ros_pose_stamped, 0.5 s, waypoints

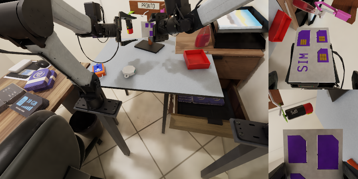R 353 128 196, 63 70 -34, -41 -8 -91, 67. L 317 201 212, 49 -85 -19, 42 4 90, 89. Camera -241 4 438, 62 29 -73, 28 -95 -14
right_pose: {position: {x: 0.3534, y: 0.1279, z: 0.1961}, orientation: {x: -0.721, y: 0.390, z: -0.136, w: 0.557}}
right_gripper: {position: 0.0671}
left_pose: {position: {x: 0.3170, y: 0.2011, z: 0.2120}, orientation: {x: 0.691, y: 0.344, z: 0.039, w: 0.635}}
left_gripper: {position: 0.0889}

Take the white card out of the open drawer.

right_pose: {position: {x: 0.3534, y: 0.1279, z: 0.1961}, orientation: {x: -0.721, y: 0.392, z: -0.137, w: 0.554}}
right_gripper: {position: 0.0261}
left_pose: {position: {x: 0.3137, y: 0.2001, z: 0.2101}, orientation: {x: 0.694, y: 0.339, z: 0.045, w: 0.634}}
left_gripper: {position: 0.0880}
